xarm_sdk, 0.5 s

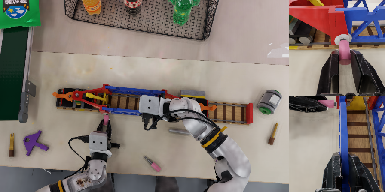R 298 -16 60, 4 69 -72, 100 -6 0, 8. L 267 100 30, 95 -4 -30, -5 -100 -2, 14. Camera 139 -29 850, 26 1 -97, 3 -100 0
right.set_servo_cartesian([297.6, -15.7, 59.7, -179.6, -44.0, 86.4])
right.set_gripper_position(83)
left.set_servo_cartesian([267.0, 100.2, 30.3, -176.2, -72.7, -6.6])
left.set_gripper_position(142)

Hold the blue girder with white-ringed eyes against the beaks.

right.set_servo_cartesian([297.8, -15.7, 59.8, -179.6, -44.1, 86.4])
right.set_gripper_position(0)
left.set_servo_cartesian([272.8, 99.6, 32.2, -178.2, -73.1, -5.1])
left.set_gripper_position(0)
